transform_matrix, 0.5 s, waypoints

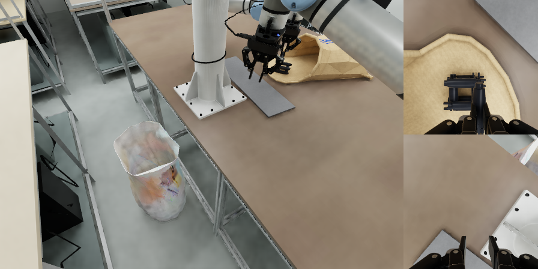R 10 -247 225, -7 7 -100, -55 83 10, 33. L 412 -35 104, 0 0 -100, -58 81 0, 12. Camera -474 -682 634, 34 57 -75, 85 -52 -2
right matrix: -0.834 -0.547 -0.066 0.010 -0.551 0.831 0.071 -0.247 0.016 0.095 -0.995 0.225; gripper: 0.033
left matrix: -0.813 -0.582 0.000 0.412 -0.582 0.813 0.003 -0.035 -0.002 0.003 -1.000 0.104; gripper: 0.012

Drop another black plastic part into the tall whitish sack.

right matrix: -0.834 -0.548 -0.064 0.010 -0.552 0.831 0.070 -0.247 0.015 0.094 -0.995 0.225
left matrix: -0.985 -0.149 -0.085 0.240 -0.148 0.989 -0.018 0.047 0.087 -0.005 -0.996 0.090; gripper: 0.000
